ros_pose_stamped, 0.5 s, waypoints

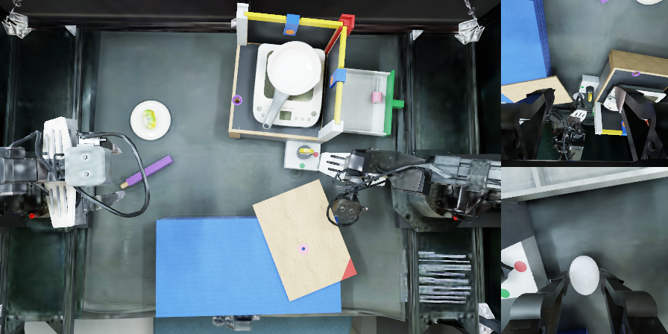R 54 -243 24, -1 0 -100, -24 -97 0, 37. L 28 215 295, 6 -49 -87, 99 12 0, 63. Camera -4 5 848, 8 -2 -100, 0 -100 2
right_pose: {position: {x: 0.0542, y: -0.2427, z: 0.0235}, orientation: {x: -0.993, y: 0.121, z: 0.003, w: 0.000}}
right_gripper: {position: 0.0368}
left_pose: {position: {x: 0.0283, y: 0.2148, z: 0.2949}, orientation: {x: 0.642, y: 0.723, z: -0.170, w: 0.191}}
left_gripper: {position: 0.0630}

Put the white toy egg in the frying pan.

right_pose: {position: {x: 0.0542, y: -0.2417, z: 0.0668}, orientation: {x: -0.993, y: 0.121, z: 0.002, w: 0.003}}
right_gripper: {position: 0.0000}
left_pose: {position: {x: 0.0280, y: 0.2148, z: 0.2948}, orientation: {x: 0.642, y: 0.723, z: -0.169, w: 0.192}}
left_gripper: {position: 0.0637}
